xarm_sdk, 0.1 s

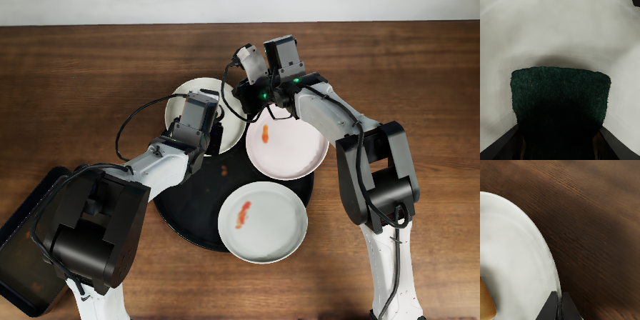R 533 18 47, 39 58 -71, 63 -73 -25, 3. L 450 97 33, 62 -7 -78, -18 -98 -5, 46. Camera 24 27 901, 37 -1 -93, -2 -100 1
right.set_servo_cartesian([532.7, 18.2, 47.5, -160.6, -41.0, 27.9])
right.set_gripper_position(30)
left.set_servo_cartesian([450.2, 96.7, 33.0, -176.1, -38.5, -12.9])
left.set_gripper_position(416)

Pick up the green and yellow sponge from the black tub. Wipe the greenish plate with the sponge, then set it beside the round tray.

right.set_servo_cartesian([532.6, 18.1, 47.3, -160.6, -41.0, 27.9])
right.set_gripper_position(0)
left.set_servo_cartesian([463.8, 119.7, 32.2, -174.0, -37.3, -13.2])
left.set_gripper_position(379)
